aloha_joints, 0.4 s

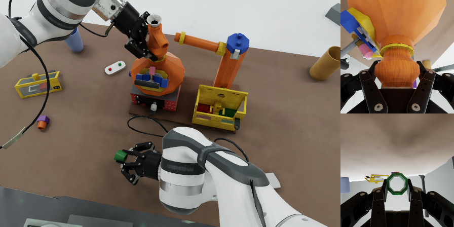R joints 80 14 -21 -128 140 149 36, 306 184 70, 16 87 -46, -97 22 7, 36. L joints -19 16 6 -92 -49 105 -77, 619 126 240, -8 -70 -71, 99 -12 1, 73. Camera 140 4 763, 45 8 -89, 19 -98 1
[-0.334, 0.284, 0.108, -1.610, -0.851, 1.835, -1.352, 0.83, 1.401, 0.238, -0.374, -2.240, 2.437, 2.605, 0.634, 0.42]

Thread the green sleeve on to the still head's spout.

[-0.334, 0.284, 0.108, -1.610, -0.851, 1.835, -1.352, 0.38, 1.326, 0.034, -0.423, -2.304, 2.360, 2.658, 0.872, 0.00]
